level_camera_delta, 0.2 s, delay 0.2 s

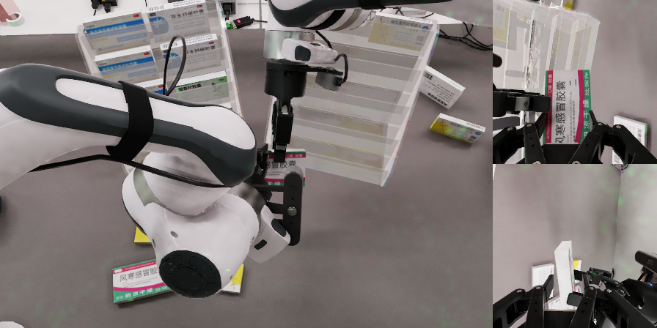R 42 580 372, -9 76 -64, -1 -65 -76, 49. L 18 601 348, 26 63 73, -1 76 -65, 69. Camera 799, -3 86 52, 100 4 0

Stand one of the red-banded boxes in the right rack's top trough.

R499505499500500500469 L498498500500500500499
